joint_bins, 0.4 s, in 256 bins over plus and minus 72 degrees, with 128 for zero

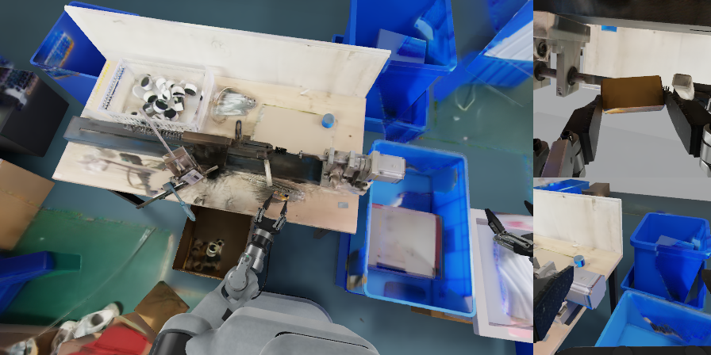R joints -115 36 107 112 67 -34 -40, 422 -460 387, 90 35 -28, 36 -93 0, 100. L joints 93 -68 -5 -126 164 -2 19, 415 79 121, 97 -23 -10, 21 96 -18, 50. Camera 160 77 1046, 33 6 -94, 17 -98 0

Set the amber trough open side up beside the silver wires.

128 128 128 128 128 128 128 255 83 136 186 157 130 137 182 110
